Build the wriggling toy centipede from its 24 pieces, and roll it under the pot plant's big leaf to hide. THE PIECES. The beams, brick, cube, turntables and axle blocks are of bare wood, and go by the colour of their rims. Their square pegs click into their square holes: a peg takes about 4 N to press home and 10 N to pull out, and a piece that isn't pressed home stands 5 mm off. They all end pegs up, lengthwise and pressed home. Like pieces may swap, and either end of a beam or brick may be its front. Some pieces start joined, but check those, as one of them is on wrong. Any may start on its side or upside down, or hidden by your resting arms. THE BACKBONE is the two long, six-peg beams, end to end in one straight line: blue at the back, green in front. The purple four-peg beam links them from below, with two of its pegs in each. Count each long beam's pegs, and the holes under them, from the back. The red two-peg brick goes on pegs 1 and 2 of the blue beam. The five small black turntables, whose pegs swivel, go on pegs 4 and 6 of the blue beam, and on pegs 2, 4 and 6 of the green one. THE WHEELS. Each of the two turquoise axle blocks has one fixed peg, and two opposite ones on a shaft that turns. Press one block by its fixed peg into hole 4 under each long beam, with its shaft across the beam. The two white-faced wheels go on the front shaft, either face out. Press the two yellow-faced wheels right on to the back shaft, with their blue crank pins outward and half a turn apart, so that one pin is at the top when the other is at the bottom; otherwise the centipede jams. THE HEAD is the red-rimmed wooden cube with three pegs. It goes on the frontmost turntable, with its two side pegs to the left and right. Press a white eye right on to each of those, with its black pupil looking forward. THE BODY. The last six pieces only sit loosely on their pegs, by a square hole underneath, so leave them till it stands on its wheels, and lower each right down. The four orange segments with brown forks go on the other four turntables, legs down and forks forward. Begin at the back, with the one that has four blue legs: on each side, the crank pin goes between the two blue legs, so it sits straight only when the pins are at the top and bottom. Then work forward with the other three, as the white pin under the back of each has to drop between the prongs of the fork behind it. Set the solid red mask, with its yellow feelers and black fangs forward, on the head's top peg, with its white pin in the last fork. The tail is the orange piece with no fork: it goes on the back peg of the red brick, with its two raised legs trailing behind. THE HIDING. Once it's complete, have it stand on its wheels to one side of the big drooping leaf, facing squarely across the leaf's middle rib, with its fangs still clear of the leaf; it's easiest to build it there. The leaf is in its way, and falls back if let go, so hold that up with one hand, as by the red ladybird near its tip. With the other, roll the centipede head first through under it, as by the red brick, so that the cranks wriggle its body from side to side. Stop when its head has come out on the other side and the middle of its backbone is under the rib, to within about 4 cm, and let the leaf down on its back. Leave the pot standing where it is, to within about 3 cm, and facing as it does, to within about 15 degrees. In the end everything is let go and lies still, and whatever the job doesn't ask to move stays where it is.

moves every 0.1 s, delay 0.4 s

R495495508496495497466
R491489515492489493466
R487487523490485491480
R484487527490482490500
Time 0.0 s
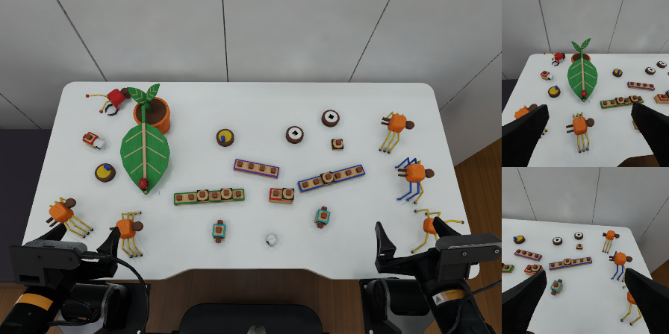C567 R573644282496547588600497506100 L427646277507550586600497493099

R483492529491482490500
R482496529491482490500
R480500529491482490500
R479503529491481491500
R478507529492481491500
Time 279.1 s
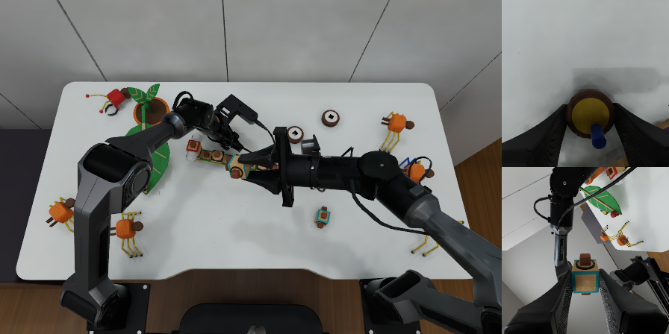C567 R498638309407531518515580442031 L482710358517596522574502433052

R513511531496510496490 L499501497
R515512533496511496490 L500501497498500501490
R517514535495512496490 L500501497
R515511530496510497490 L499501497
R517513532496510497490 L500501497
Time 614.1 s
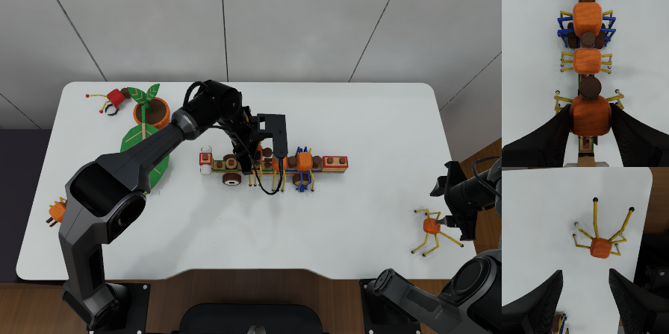C567 R610677297497600502491502400058 L505678332527596501501500400043

R504508487498509500500 L501501504
R504508487498509500500 L501501504
R503507489498507499500 L501500504
R501505492499505499500 L501498504
R501504493 L501496504
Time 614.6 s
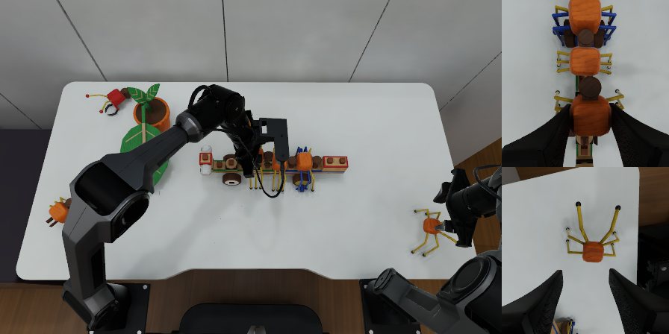C567 R612679294497600501478501402058 L505681331526597500501500400043

R501503494 L501494504
R500503495 L501494504
R500503495 L501494504
R500503495 L501494504
R500503495 L501494504
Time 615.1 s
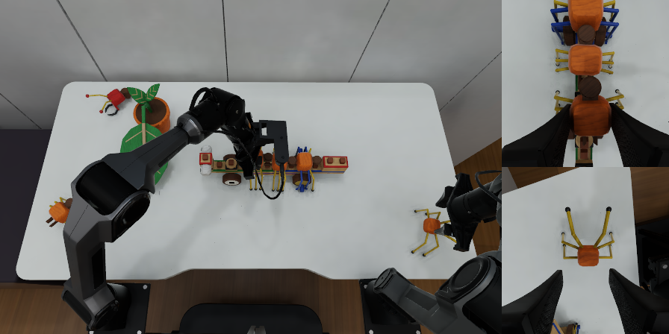C567 R612680292498600502472501404058 L505683331526597500501500400043

R500503495 L501494504
R500503495 L501494504
R500502495 L501494504
R501501497 L501494503
L501494503
L501495502
L501495502
L501494502
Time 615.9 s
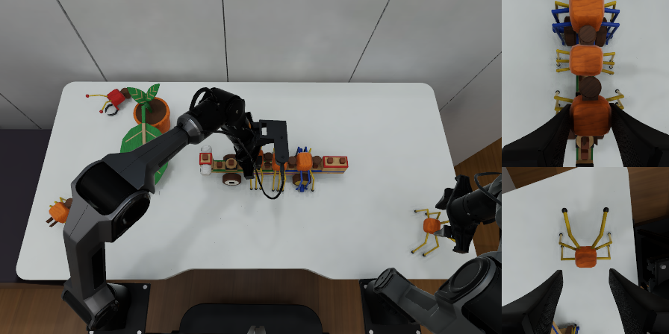C567 R612681291498600501472500404058 L505683331526597501501500400043

L501494502
L501494502
L501495502
L501495502
L501495502
L501495501
L501495501
L501495501
L501495502
L501495502
L501498502
L500501502501499499490
L501501502
L500504502
L499507501500499499490
L498507500
L498505500
L498502500
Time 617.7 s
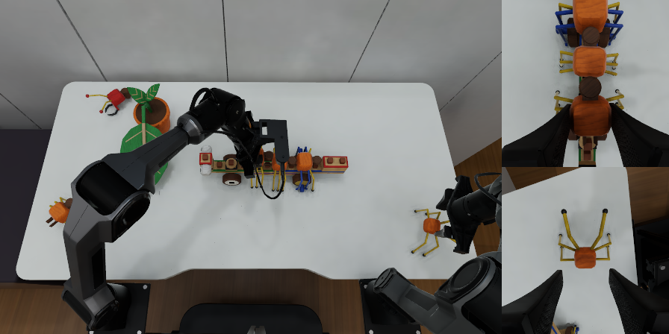C567 R612681291498600501472500404058 L506683332527596503501502400043

hold
hold
hold
hold
hold
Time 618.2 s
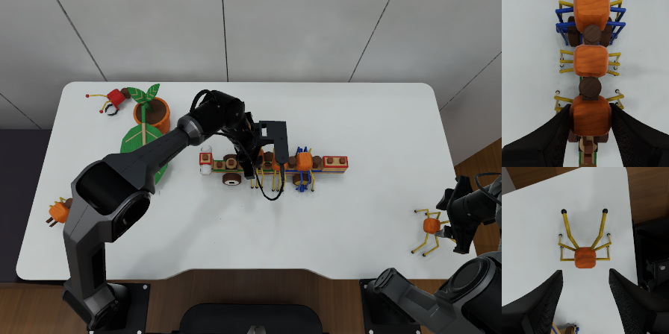C567 R612681291498600501472500404058 L505684333527596503502503400043

hold
hold
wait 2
L500501500
L500502500
L500502500
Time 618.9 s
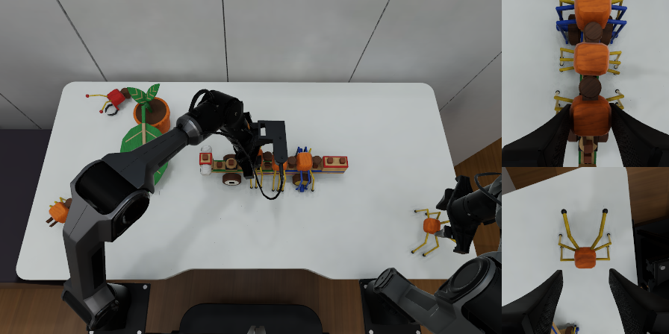C567 R612681291498600501472500404058 L505685333527596503502502400043

hold
hold
hold
hold
hold
hold
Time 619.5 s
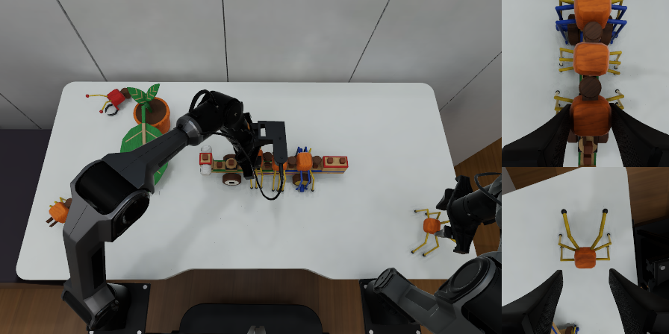C567 R612681291498600501472500404058 L505685332527596503502502400043

hold
L500503499
L500505499
L500505499
L500503500
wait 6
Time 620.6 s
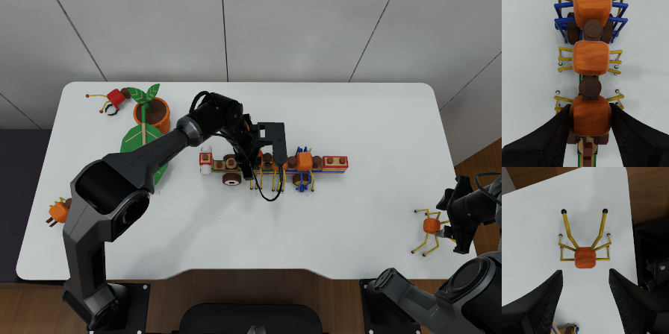C567 R612681291498600501472500404058 L505686332527596503502502400043

L500502500500501501490
L500503500499501502490
L500503500
L500502499
hold
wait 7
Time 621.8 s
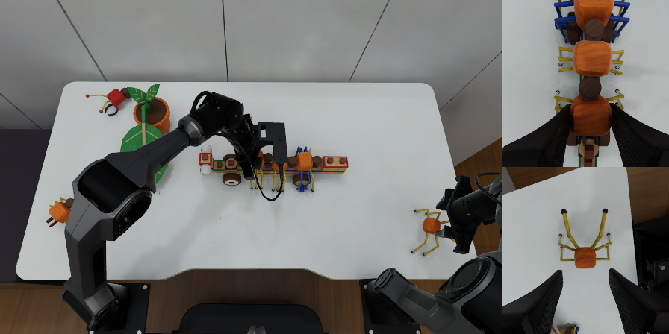C567 R612681291498600501472500404058 L505687333527596502502502400043

hold
hold
hold
hold
L500501499
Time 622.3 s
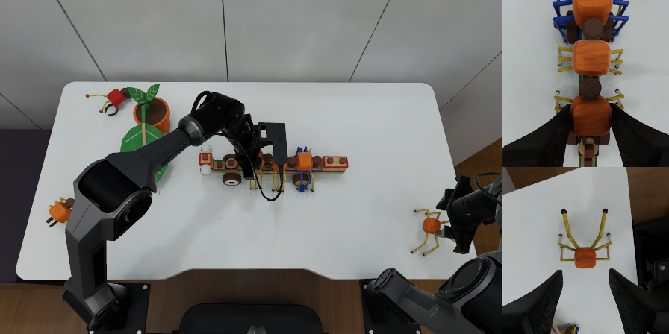C567 R612681291498600501472500404058 L505687332526596502501502400043

L500502499
L500502499
L499503499
L499504498
L498505498
L499505499
L499506499
L499506499
L499506499
L499506499
L498509499
L498511498
L497513498499499501490
L497512497
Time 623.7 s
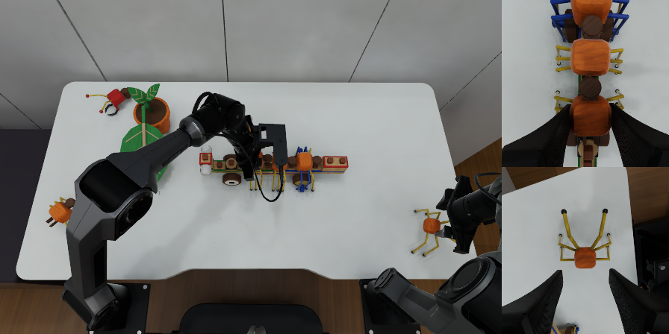C567 R612681291498600501472500404058 L505688332526597502501502400043

L497510497
L497508497
L497507497
L498505498
L498503498
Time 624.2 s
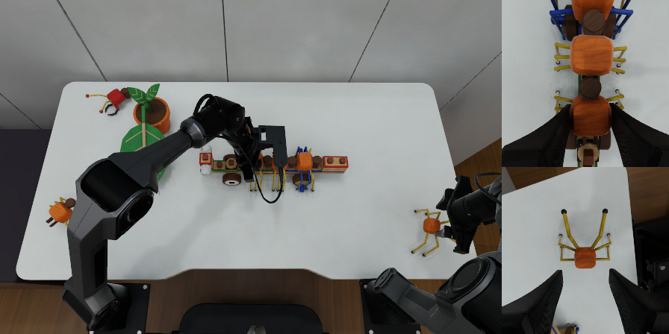C567 R612681291498600501472500404058 L505690332526597502502502400043

L499502499500500500490
L500501499
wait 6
L499501499500500500516
L499501499500500500516
L499501499500500500514
hold
L501497502
L501497502
L501497502
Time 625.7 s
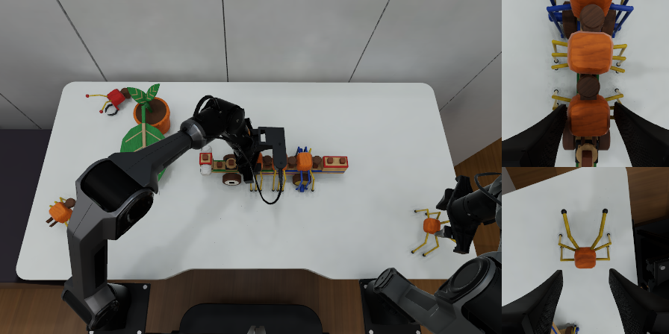C567 R612681291498600501472500404058 L504691332525597502502501400057

L501497502
L501497502
L501497502
L501497502
L501497501
L501497502
L501498501
L501497501
L501498501
L501498501
L501498501
L501498501
L501498501
L501498501
L501498501
L501498501
L501498501
L501498501
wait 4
L496486499500500500519
L492473499500500500519
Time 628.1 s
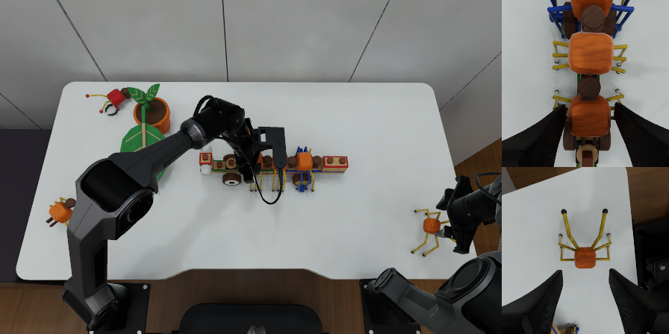C567 R612681291498600501472500404058 L505691332526597502502502400057

L480470505500499500510
L468474511499497501500
L461482514499495501500
L456487516499495501500
L455490514499495501500
L455493511498495502500
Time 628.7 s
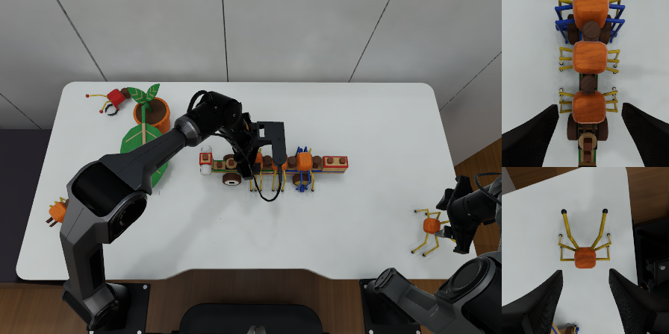C567 R612681291498600501472500404058 L502682333527596504503503400076

L454496508498495502500
L453497506498495502500
L453497505498495501500
L453499504497495501500
L452500503497495501500
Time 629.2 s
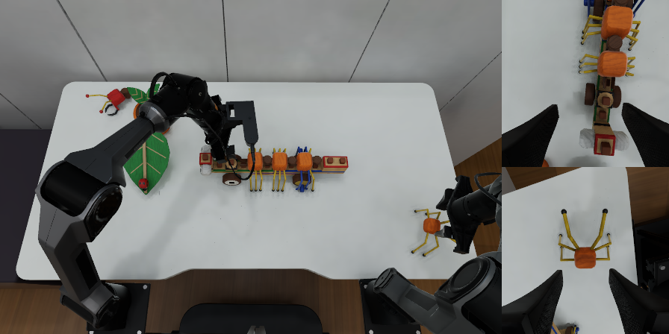C567 R612681291498600501472500404058 L485676341527596507511504401076

L454500501497495501500
L454501498497494500500
L454501496497494500500
L454502495497494500500
L455503493497494500500
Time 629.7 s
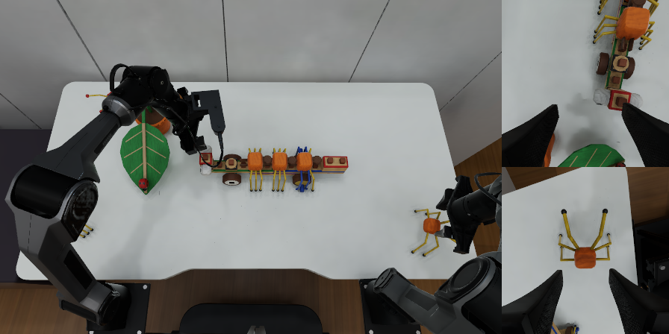C567 R612681291498600501472500404058 L466675345525596509519505402076

L455504491497494499500
L456504490497494499500
L456504488498494499500
L457505486498494499500
L458505485498494499500
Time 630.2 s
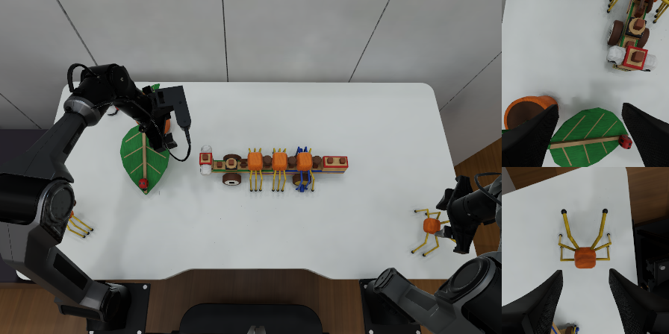C567 R612681291498600501472500404058 L448674344523597511527504404076

L458506484498493499500
L459506483498493499500
L460506482498493499500
L461506479499493499500
L461507477499493499500
